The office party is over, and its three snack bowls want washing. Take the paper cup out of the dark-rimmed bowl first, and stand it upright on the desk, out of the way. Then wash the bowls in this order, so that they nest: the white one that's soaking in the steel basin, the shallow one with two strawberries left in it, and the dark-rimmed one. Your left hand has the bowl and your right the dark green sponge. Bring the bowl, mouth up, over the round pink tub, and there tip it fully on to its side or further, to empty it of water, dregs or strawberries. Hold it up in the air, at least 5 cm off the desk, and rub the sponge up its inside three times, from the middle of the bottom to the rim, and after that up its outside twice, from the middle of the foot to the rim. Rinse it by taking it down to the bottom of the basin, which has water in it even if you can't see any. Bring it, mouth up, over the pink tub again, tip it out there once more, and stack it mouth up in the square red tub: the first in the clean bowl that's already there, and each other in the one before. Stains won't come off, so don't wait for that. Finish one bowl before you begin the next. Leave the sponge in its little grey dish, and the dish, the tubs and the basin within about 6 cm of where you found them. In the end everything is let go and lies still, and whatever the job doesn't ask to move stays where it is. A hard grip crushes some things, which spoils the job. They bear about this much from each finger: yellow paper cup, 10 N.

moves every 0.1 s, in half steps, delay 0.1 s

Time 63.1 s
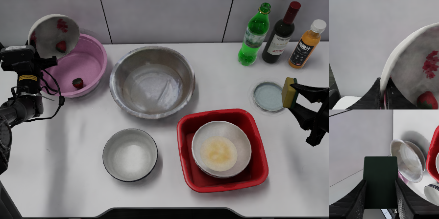C563 R565637324450542575491584447034 L398668388481502598598512518005

L488416493533498519496
L486426492526498510496
L485430494522496506496
L483434493520496505496
L485434494520496502496
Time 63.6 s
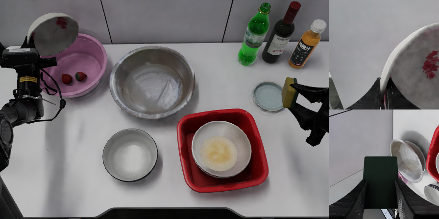C563 R565637324450542575491584447034 L399664389484492598596521517005

L485434494520496502496
L487440495518496501496
L490452497513498501496
L494468499509498500496
L497484501
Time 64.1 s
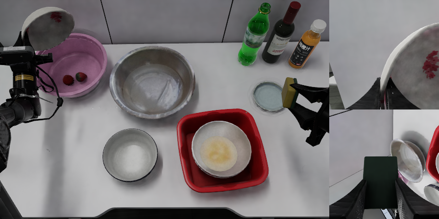C563 R565637324450542575491584447034 L397658388483485597596521520005

L499494502
hold
hold
hold
hold
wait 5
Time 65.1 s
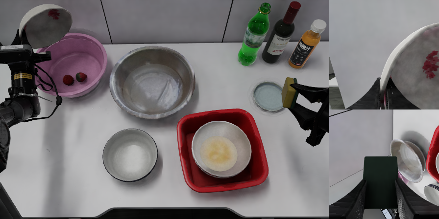C563 R565637324450542575491584447034 L397656388482483597596521521005

hold
hold
hold
hold
R484502507500494500490 L515498494497502498496
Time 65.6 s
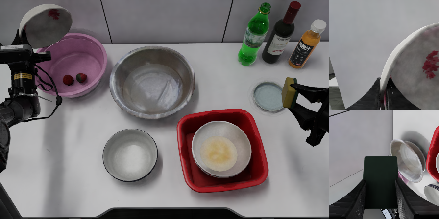C563 R565637324450542575491584447034 L397656388482483597596521521005

R469504515503488499490 L530498487493504496496
R430506530505474498490 L568498474485508489496
R400506542509464496490 L603504464478512485496
R376506552512460495490 L629510455473518483496
R366504555515460494490 L638512451471520482496
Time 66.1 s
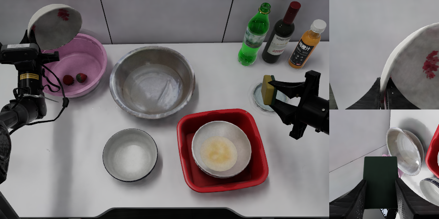C563 R553640329439543567500584446034 L408653384486490598597516516005

R359504558516464493490 L636514451471522482496
R356502559518468492490 L636514451471524482496
R356502559521472491490 L636514451472526484496
R357504557523476492490 L637516449473526483496
R364502554523480492490 L637516449473528483496
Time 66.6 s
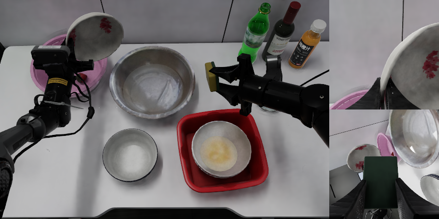C563 R523644341426541553517588456034 L437652375502506600600504498005

R368502551525484493490 L637518449470528483496
R398496539521488496490 L633518451472528484496
R427494528515492497490 L631514452474528485496
R460488514510496499490 L603506464481524489496
R480486507507498499490 L575502473485518494496
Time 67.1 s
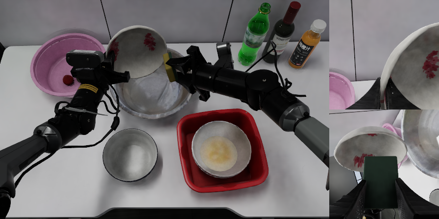C563 R502648350423539550525591468034 L464654365522522595597489480005

R490484501506498501490 L540502486492510498496
R493484501506498501490 L518504492496506500496
R495484502 L509502496
R495486502 L506502497
R496488500 L506502497
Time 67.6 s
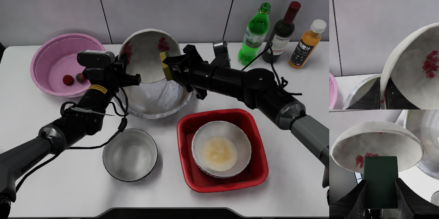C563 R500647350422538550526592469034 L471654363527525593596485476005

R497492498 L506502497
R498494499 L505502498
R498496499 L505500498
L504500498
hold
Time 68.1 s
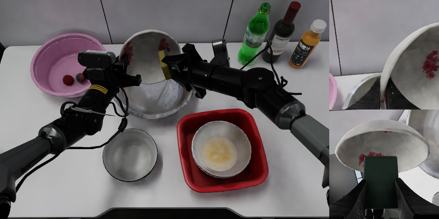C563 R500646350422538550525592471034 L471654363528526592596485475005

hold
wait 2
R484508512
R467516525
R442532545497498501490
R427548560
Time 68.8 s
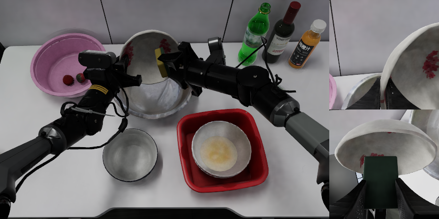C563 R496647353422537550525593472034 L472654362528526592596485475005

R440544558
R457536552
R487520536
R506510522
R532504516 L505500498
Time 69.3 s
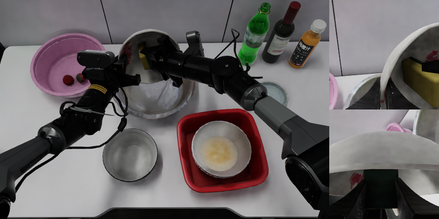C563 R486653362421537549525592471034 L471654363528526593596485475005

R554500519498504499490 L506502497
R574496519499506497490 L505502498
R587492517502508497490
R590490507502508497490
R585488495500508496490
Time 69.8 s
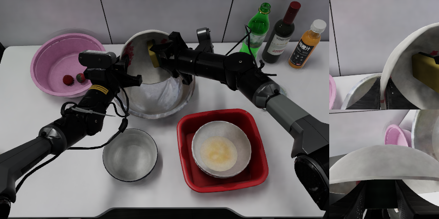C563 R493651362420536548525592471034 L472654362529526592596485474005

R575484481499506497490 L496500502
R568482469 L495500502
R553484459 L495502502
R542484455 L495500502
R524490465 L496500502
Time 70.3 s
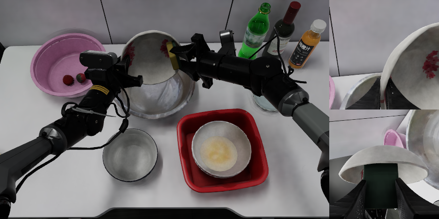C563 R505646357422537550524592470034 L472654362529526592595485474005

R508498474
R475512488
R447522496
R417536517498498499490
R402546539
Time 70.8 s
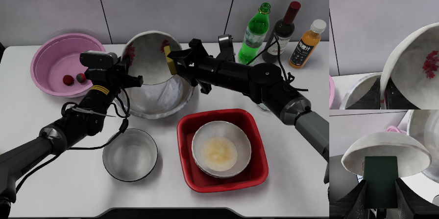C563 R501646353422537550525593471034 L473654362529526592595485474005

R418546552
R436542556497500501490
R466526543
R486516529
R519510520
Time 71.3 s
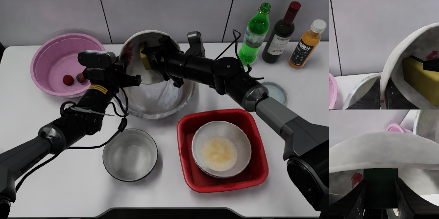C563 R486653362421536550524593471034 L471654363528526592596486475005

R540506518498502496490 L509500496
R561502518 L509500496
R577496518499506497490 L505500498
R587492512499508497490
R588490504499508497490
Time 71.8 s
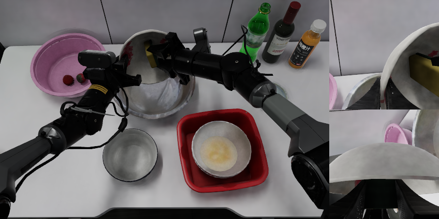C563 R492651363420536547525592471034 L471654363528526592596485475005

R580486488499508497490
R573484477499506497490
R561482465 L496502500
R551482455 L496502500
R535486458 L495502502
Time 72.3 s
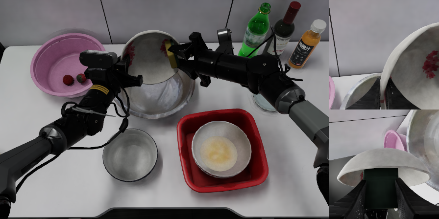C563 R504647358422537550524592470034 L473654362529526592595485474005

R524492465 L495502502
R494504478 L495502502
R468514484
R434528507
R410542525498498499490
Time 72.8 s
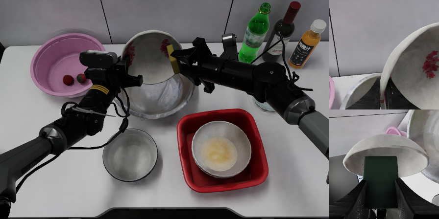C563 R503645353422536550525593471034 L473654362529526592595485474005

R410550546
R418548555497498501490
R447534548
R471524539
R501512526
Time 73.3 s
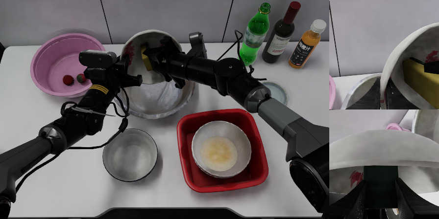C563 R487653362421536549525593471034 L471654363528526592596485475005

R523508520498502499490 L506500497
R547504518498504496490 L509502496
R566500521498506496490 L509502496
R581494516499508497490 L506500497
R588492511499508497490 L504502498
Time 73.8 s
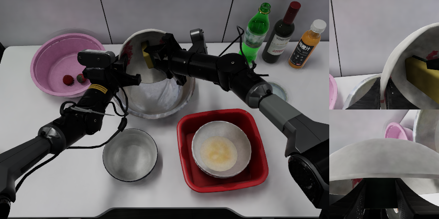C563 R490652363420536547525593471034 L471654363528525593596485475005

R586490498499508497490
R580484485499506497490
R570482473499506497490 L497502501
R561482461 L495502502
R545486457 L495500502
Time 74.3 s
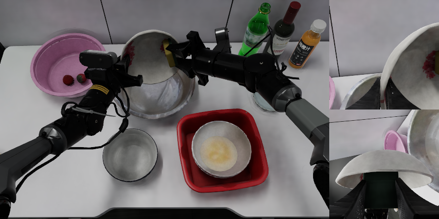C563 R503648360421537550524592470034 L473654362529525592595485474005

R535486458 L495500502
R525494473
R518502485
R511508493
R507510495
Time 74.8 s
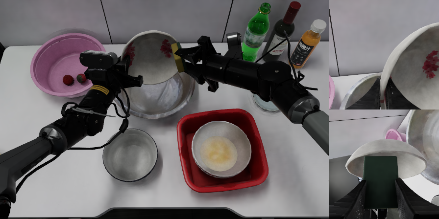C563 R507644354422536551524593471034 L473654362529526592595485474005

R507508495
R507508495
R506506497
R504504498
hold
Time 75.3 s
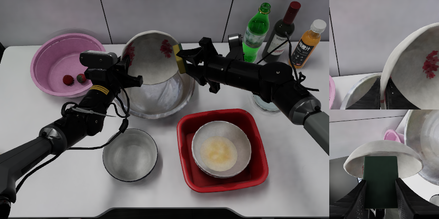C563 R508645354423537551524592470034 L472654362529526592595486474005

hold
hold
hold
hold
hold
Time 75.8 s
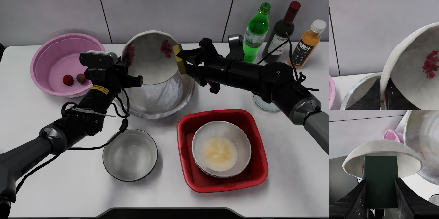C563 R508645353422537551525592470034 L472654362529526592595486474005

R512498491499496502490 L499498497
R524498482498492503490 L498498495
R535496483501482510490 L494494478508504498496
R539492488504472514490 L489490462516508495496
R514496515509478508490 L497484427522520485496
R487504539510488499490 L510478400527532476496
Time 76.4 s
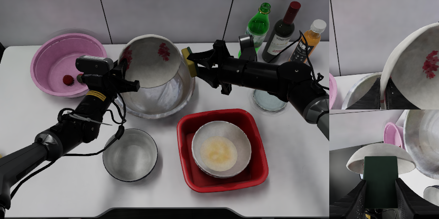C563 R515644351416534543524593473034 L471654358531522592595485471005

R464508512501494494490 L530480377522544469496
R456510468490496494490 L545486364516552468496
R456518423475498500490 L548494366506552469496
R465520395466502504490 L545500372498550471496
R459524417461494512490 L532502408495536476496
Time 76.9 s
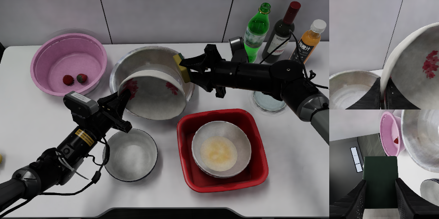C563 R509647345415537536527591470034 L476651333559504581578474444005

R449524448460486519490 L521502438495524484496
R445520471462478522490 L511500469496512491496
R441516478465476526490 L505500487498506495496
R450502471478482519490 L504502493
R460490461486490513490 L503504495
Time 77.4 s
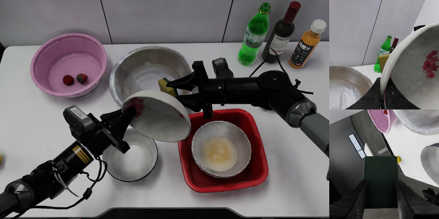C563 R500652334408535517522584451034 L479651324569500572568467435005

R473486471493496508490 L503504495
R483490481494500506490 L501506494
R480472498498500503490 L502506497
R474454506 L501506498
R466436508520492497490 L500506500
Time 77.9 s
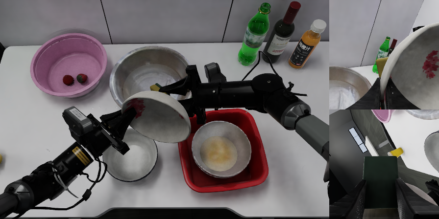C563 R496650331406532514521584449034 L479651323570499572567467434005

R463430509540484490490 L500506500
R462432502559476485490 L499506502
R462436494567472483490 L499506502
R460442482573470481490 L499506502
R460444473573468481490 L499506502
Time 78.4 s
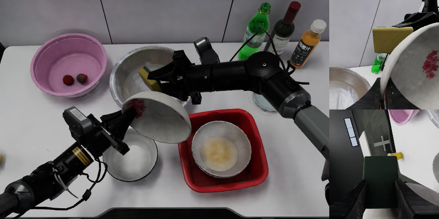C563 R491637333408536513534593483034 L480651323570498571567466434005

R458446460573468481490 L499504502
R459446454574468482490
R458446444563474485490
R457444439552476490490
R462452446528484495490
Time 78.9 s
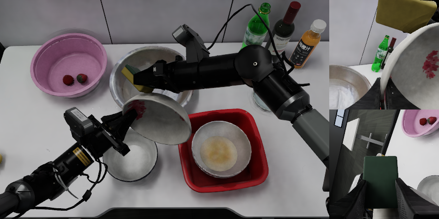C563 R485627328411543515545582535034 L480652323570500571567466434005

R472464468514490499490 L499494502
R488472516496500502490 L499492502
R499470555485506506490 L499494502
R518504582459518511490 L500494500
R535540596436526516490 L503494499
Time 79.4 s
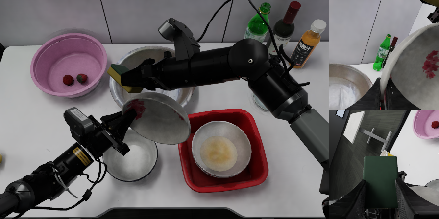C563 R482620326410543511543580541034 L479652323570501572568466435005

R542570584421532522490 L503494499
R540578567415534525490 L503494499
R538586538412534526490 L501494498
R536592522411534528490 L500496500
R532594500422530525490 L500496500
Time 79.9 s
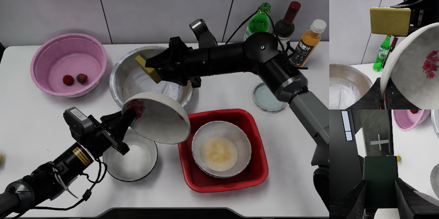C563 R492635339408537511535592484034 L479652323570500572568466435004

R530594483435528521490
R517566466460520514490
R502532455482512508490
R495504465497506505490
R490494476
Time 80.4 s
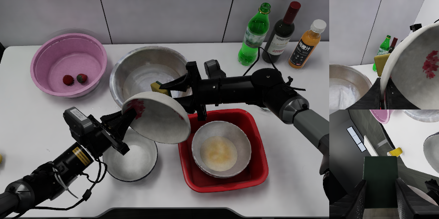C563 R497651332406533512522582448034 L479652323570500572567466435004

R485480494
R480470503
R471448507512496500490
R465432510525490496490
R460426505547480490490
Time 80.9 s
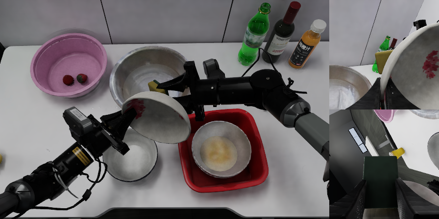C563 R495647332406532514522585452034 L479651323570499572567466434004

R462432499561474486490
R461438487570470482490 L500504500
R459444479573468481490 L500506500
R459446467573468481490 L500506500
R459446459573468481490 L500504500
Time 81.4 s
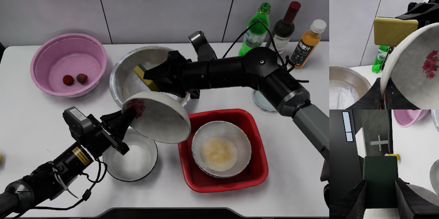C563 R490634333408538513538592498034 L479651323570499571567466434004

R458446449569472484490 L499504502
R457444439563472485490 L499504502
R458450440542478491490 L499504502
R461456443523484497490
R477474468509492500490
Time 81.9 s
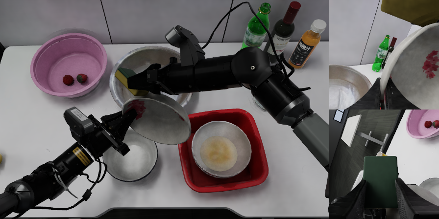C563 R483624324411543514545579542034 L480652323570500571567467434004

R487486486
R493490496
R494488499
R494488499
R494490499
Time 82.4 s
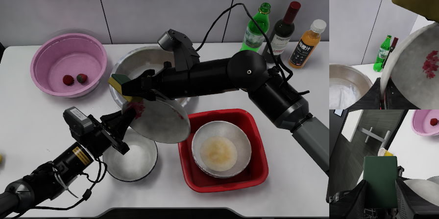C563 R481623321411544512544578545034 L479652323569500572568466435004

R496492500
R498496503
R500496504
R500498504
hold
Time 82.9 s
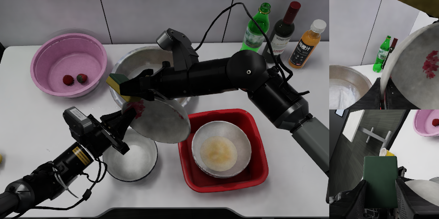C563 R481622321410543512543578545034 L479652323569500572568466435004

hold
hold
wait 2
R497488505 L498506508494496503496
R496474511499498502490 L498512515488494505496
R503464520496500500490 L494526536472484509496
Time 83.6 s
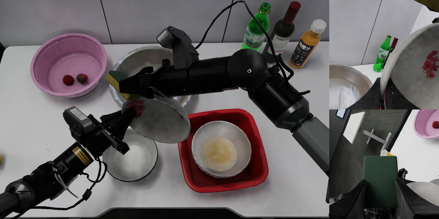C563 R480620322410541513543578546034 L479652324569501572568466435004

R511466525489502499490 L492534551457476510496
R546490524477512496490 L488542558446470511496
R576512520468522496490 L485544558442468509496
R606534512460532498490 L488542553439466507496
R624546501458536501490 L492544551437466506496
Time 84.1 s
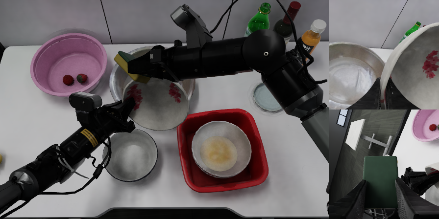C563 R488614326411542517545583533034 L477659334554529579581456461004

R629550495459542504490 L494544547435466505496
R629546495458544509490 L494544543436466503496
R628544497461548512490 L498540540437466501496
R627544498463552513490 L500536537440466501496
R626544497465554517490 L502532538440466501496
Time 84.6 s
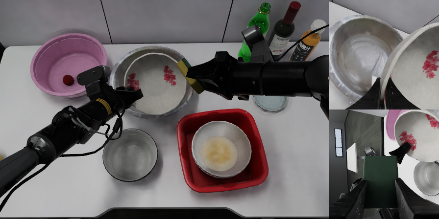C563 R515622326417545533546589494034 L476667345534563570586450503004

R623542498469554519490 L501530535438466500496
R620542499472556521490 L502526538437464497496
R618540498474556522490 L499526538437464497496
R616540499476556523490 L499528538440466496496
R614540498477558524490 L499528534443470495496
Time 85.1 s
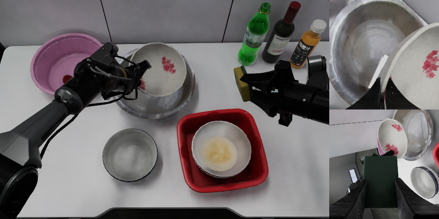C563 R542629325429543556525589462034 L478673356521586546579457544004

R608538497480556523490 L499552522455478495496
R603536496481552521490 L498572512463486497496
R578530496485540519490 L497600501475494500496
R553524496489528515490 L496616495485498503496
R525518496494516510490 L497604494492500502496
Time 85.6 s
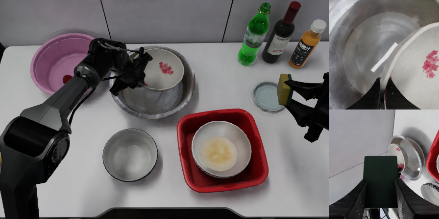C563 R563635325448543574497586448034 L479688362519595525570469565004

R511512497496508507490 L498588492
R502510497497502505490 L496554491
R499510497 L496528491
R499510497 L496506491
R498510496 L495504488496506502496
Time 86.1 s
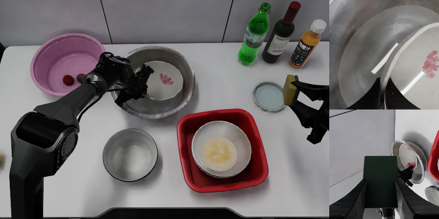C563 R565636325450542576492585448034 L479702362519595525568469566004

R498508496 L493498487496506502496
R498506496 L494492485
R499504497 L494456485501504498496
L494422485504504493497
L491380488510502487496
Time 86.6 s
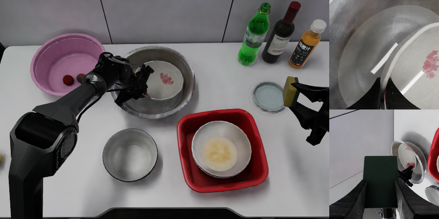C563 R565637325451542576490585447034 L479700362520595526568468566004

L486354488513502485496
L455376491510496487496
L426406493505490491496
L384452499499482497497
L357482502495474502497
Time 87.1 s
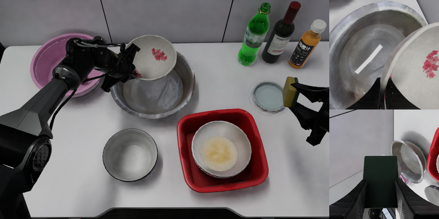C563 R565637325450542576491585447034 L472677365527589537560454566004

L344496504492470502497
L342498507494470503497
L344496508495470502497
L348496508497470501497
L354496510501474503497
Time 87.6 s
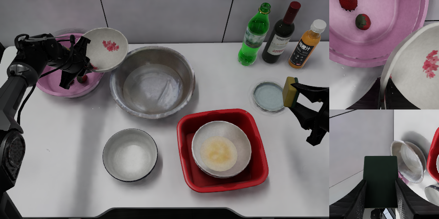C563 R565637325450542576491585447034 L439676370517589542541455579004

L360496513502476504497
L384496517514488512497
L408492521524500523497
L438488520535516536497
L461488517540526548497
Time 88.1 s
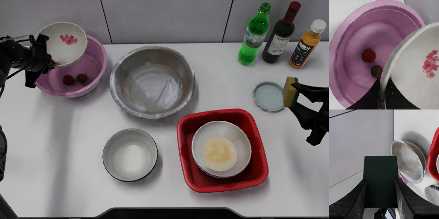C563 R565637325450542576491585447034 L413677374504586551532450580004

L470482517542530556497
L473478519542532560497
L478474522541532562497
L481474521540532564497
L484472521540530564497
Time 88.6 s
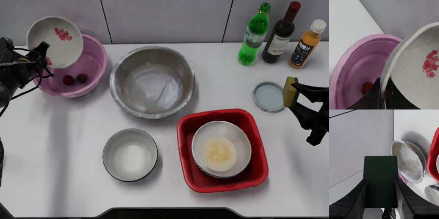C563 R565637325450542576491585447034 L405678379488567574563448557004

L484468521539528566497
L489458519540524567497
L492454518540522567497
L497444514540518564497
L499436511541516562497
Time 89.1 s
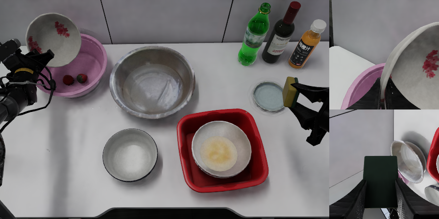C563 R565637325450542576491585447034 L400673383479536591590471532004

L502430508542514563497
L506428506544514564497
L509434500543510561497
L511440497541508558497
L507454492532504545497
